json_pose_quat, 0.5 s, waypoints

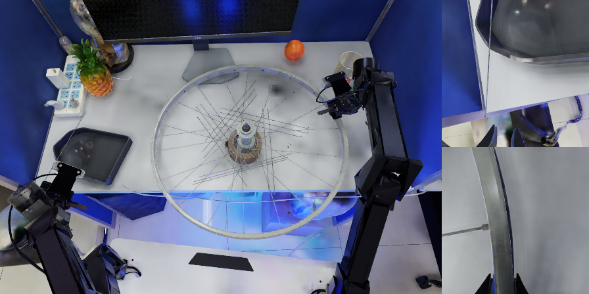R 531 -302 71, 26 13 -96, 43 -90 0, 13. L 189 492 99, 55 46 -70, -11 -79 -61, 11. Camera 12 -14 886, 40 7 -91, 11 -99 -2
{"right": {"position": [0.531, -0.302, 0.071], "rotation": [0.034, -0.965, -0.220, -0.140], "gripper": 0.013}, "left": {"position": [0.189, 0.492, 0.099], "rotation": [0.294, -0.910, 0.142, -0.256], "gripper": 0.011}}

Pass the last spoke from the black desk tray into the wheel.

{"right": {"rotation": [0.034, -0.964, -0.221, -0.141], "gripper": 0.000}, "left": {"position": [0.192, 0.543, 0.078], "rotation": [0.323, -0.889, 0.176, -0.272], "gripper": 0.010}}
